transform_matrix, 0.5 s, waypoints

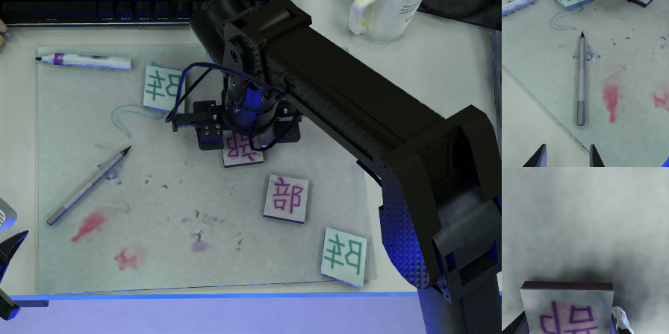R 370 -74 18, 0 1 -100, 14 -99 -1, 50. L 237 183 70, 59 -54 -60, -67 -74 1, 27. Camera -2 -1 874, 37 -9 -93, -1 -100 9
right matrix: 0.991 0.135 0.001 0.370 0.135 -0.991 0.015 -0.074 0.003 -0.014 -1.000 0.018; gripper: 0.050
left matrix: 0.449 -0.667 0.594 0.237 -0.393 -0.745 -0.539 0.183 0.802 0.009 -0.597 0.070; gripper: 0.027

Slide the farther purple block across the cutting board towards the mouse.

right matrix: 0.990 0.142 0.006 0.377 0.142 -0.990 0.000 -0.158 0.006 0.001 -1.000 0.019
left matrix: 0.444 -0.666 0.599 0.237 -0.395 -0.746 -0.537 0.183 0.804 0.002 -0.594 0.070
